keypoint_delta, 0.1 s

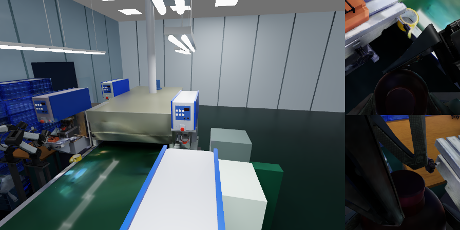R -1428 847 1635, -77 46 43, 47 -3 88, 69. L -1447 804 1642, 66 70 27, 59 -25 -77, 49. Camera 1119, 0 31 95, 100 0 0

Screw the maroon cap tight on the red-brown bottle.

R500500499507499513493500488 L500500500497502503503499496
